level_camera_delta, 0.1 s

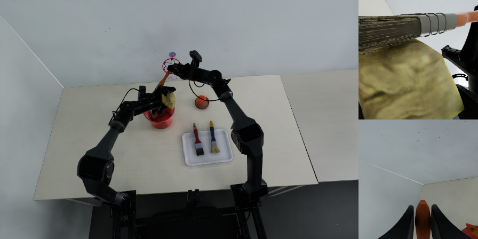R -47 718 644, -82 26 50, 44 85 30, 17. L -57 779 530, 74 38 55, 28 -92 26, 85. Camera 1071, -2 88 47, 100 2 0

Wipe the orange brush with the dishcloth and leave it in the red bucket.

R503510496498484501498 L488506507509502509485
